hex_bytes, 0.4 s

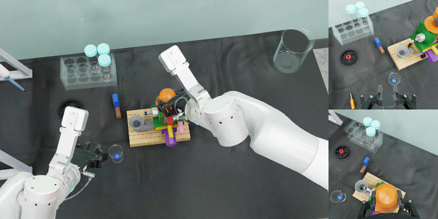R 12 883 465, -41 71 57, 80 -2 60, 40. L -172 910 344, 20 71 68, 96 1 -28, 19. Camera 1083, 0 90 44, 100 0 0

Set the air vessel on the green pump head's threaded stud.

8017EB804587810A85782800800800800800800BB0
